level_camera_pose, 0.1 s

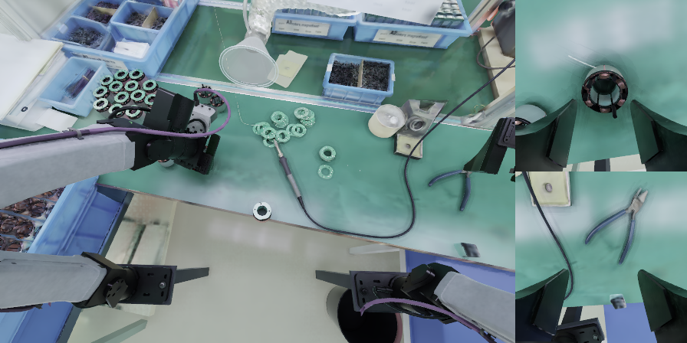R 486 415 177, 14 87 47, 96 0 -28, 86. L -169 527 262, 20 88 44, 91 1 -42, 66. Camera 556, -2 92 39, 100 2 0
R621604294514587547596500472086 L458632316520588544591501458066

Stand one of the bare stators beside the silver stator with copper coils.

R621604294514587547596500472087
